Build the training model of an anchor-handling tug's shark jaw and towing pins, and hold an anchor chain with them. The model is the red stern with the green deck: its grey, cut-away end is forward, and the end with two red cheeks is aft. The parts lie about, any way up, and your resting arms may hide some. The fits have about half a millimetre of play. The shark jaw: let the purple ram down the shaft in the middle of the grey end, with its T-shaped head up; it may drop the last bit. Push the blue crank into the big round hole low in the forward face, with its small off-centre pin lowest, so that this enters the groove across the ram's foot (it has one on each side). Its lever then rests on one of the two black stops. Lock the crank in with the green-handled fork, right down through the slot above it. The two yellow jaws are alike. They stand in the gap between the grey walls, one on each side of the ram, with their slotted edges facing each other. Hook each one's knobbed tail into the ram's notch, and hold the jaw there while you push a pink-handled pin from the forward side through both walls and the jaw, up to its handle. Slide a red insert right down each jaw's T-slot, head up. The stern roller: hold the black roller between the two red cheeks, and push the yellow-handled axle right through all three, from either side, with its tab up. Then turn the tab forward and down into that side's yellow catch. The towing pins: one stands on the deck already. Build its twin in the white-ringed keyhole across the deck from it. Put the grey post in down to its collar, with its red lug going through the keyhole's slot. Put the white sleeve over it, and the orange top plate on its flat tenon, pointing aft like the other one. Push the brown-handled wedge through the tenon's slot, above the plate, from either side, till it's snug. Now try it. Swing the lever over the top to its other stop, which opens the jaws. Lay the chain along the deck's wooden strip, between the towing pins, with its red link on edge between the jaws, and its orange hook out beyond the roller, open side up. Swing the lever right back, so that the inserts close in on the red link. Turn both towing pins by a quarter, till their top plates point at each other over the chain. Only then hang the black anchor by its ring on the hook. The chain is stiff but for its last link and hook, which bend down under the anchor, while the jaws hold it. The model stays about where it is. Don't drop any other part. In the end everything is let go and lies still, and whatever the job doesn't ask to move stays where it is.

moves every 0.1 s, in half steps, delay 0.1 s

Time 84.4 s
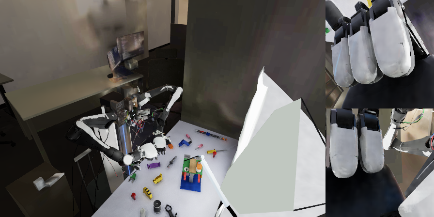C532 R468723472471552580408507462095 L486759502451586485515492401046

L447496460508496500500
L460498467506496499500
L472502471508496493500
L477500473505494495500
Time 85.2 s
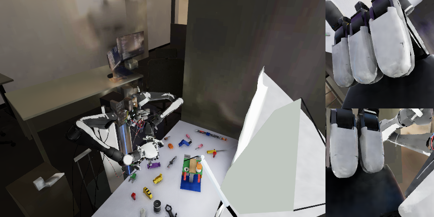C532 R468723472471552580408507462095 L476759491461592492519499402046

L492512490504496493500
L492514488504494493500
L492510492503496495500
L493504496
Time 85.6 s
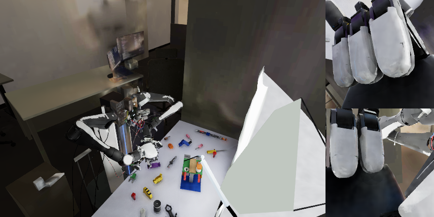C532 R468723472471552580408507462095 L475760489466594493522500402046

L497502497
hold
L504502501
L504502501
hold
L502520502
L500532502
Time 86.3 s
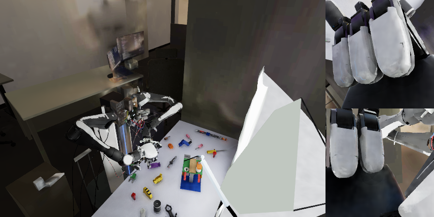C532 R468723472471552580408507462095 L475761488467594493522500402046

L497536503
L495524503
L496520501
L498518502
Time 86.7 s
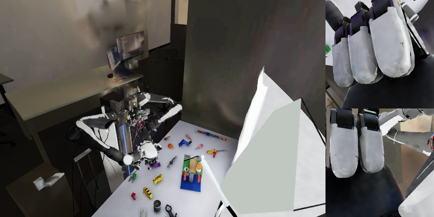C532 R468723472471552580408507462095 L475766489468594493523500403046

L498520502
L498518502
L496512501
L498512502
